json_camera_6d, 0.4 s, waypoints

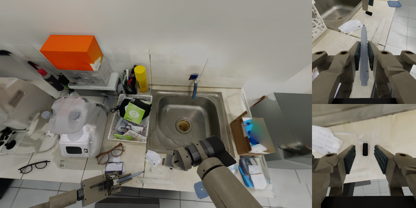R 77 291 625, 1 47 88, 97 20 -12, 34. L -126 331 586, 76 6 65, 33 83 -45, 12. Camera 729, -1 -47 -88
{"right": {"position": [0.077, 0.291, 0.625], "rotation": [0.233, -0.861, 0.451, 0.972, 0.201, -0.119], "gripper": 0.034}, "left": {"position": [-0.126, 0.331, 0.586], "rotation": [0.568, -0.552, -0.610, 0.327, 0.832, -0.449], "gripper": 0.012}}

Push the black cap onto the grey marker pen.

{"right": {"position": [0.078, 0.302, 0.645], "rotation": [0.233, -0.861, 0.452, 0.972, 0.200, -0.119], "gripper": 0.006}, "left": {"position": [-0.126, 0.331, 0.586], "rotation": [0.568, -0.552, -0.611, 0.327, 0.832, -0.448], "gripper": 0.003}}
